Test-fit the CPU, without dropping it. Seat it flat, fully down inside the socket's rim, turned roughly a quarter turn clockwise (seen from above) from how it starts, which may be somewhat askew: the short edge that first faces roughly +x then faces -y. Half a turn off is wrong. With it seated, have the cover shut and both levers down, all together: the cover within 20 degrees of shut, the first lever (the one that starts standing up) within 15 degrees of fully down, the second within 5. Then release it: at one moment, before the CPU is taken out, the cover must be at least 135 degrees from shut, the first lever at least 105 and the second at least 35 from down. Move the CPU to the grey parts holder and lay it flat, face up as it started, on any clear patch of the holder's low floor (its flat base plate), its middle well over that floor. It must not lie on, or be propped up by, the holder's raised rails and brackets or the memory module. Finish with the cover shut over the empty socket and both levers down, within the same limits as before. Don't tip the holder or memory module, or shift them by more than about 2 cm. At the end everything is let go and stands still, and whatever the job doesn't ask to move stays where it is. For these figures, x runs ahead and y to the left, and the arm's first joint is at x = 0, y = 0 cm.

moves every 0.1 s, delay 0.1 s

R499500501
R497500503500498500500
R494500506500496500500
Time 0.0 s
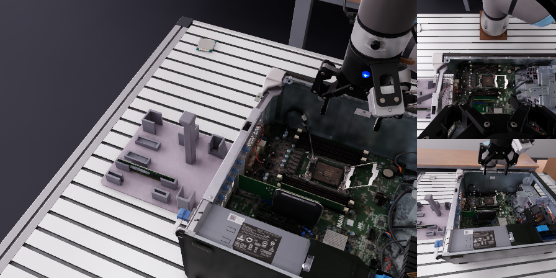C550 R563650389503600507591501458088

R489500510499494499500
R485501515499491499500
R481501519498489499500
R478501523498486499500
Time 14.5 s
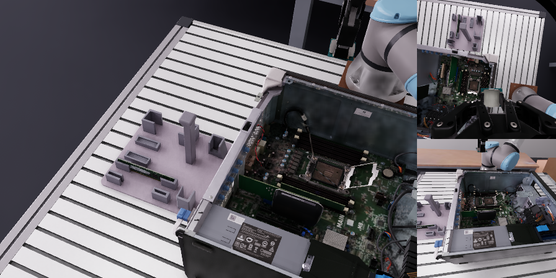C550 R561634419500600500529500596039

R492514492500513500490
R490519490500516500490
R488523488500520500490
R487527486500523500490
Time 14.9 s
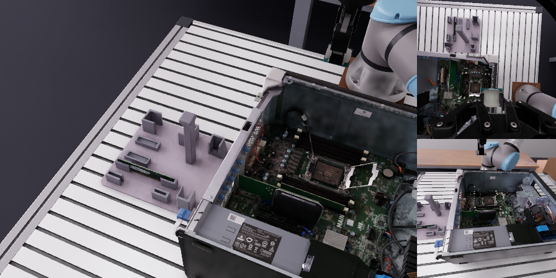C550 R560637417500600500538500592039

R487530484500526500490
R487534482500529500490
R488537481500532500490
R490540479500534500490
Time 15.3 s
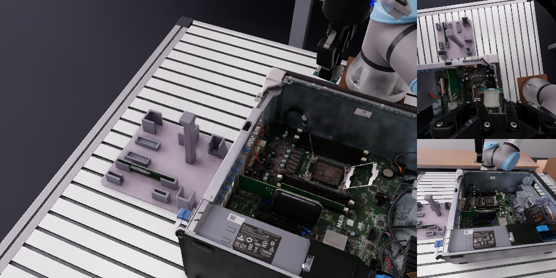C550 R557644414500600500557500582039

R491542479500535500490
R494544478500537500490
R496546478500538500490
R498547478500538500490
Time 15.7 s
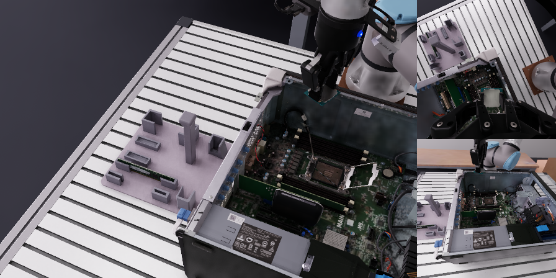C550 R554653409499600500578500563039

R501548478500539500490
R503548479500539500490
R506548480500539500490
R509547481500538500490
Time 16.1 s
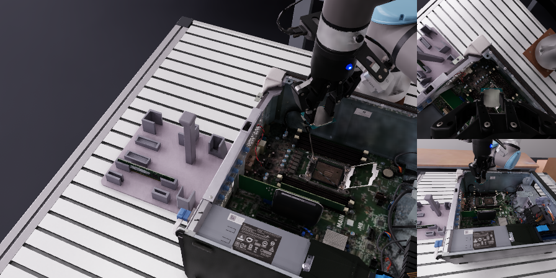C550 R554664404499600500594500534039

R511545483500537500490
R513544485500536500490
R514541486500535500490
R514539488500533499490
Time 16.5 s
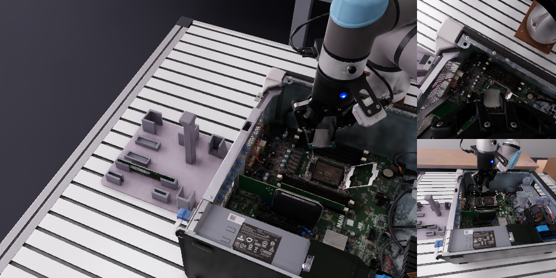C550 R556675399499600500600501504039

R515536489500531499490
R515532491500528500490
R514529492500525500490
R513525494500522500490
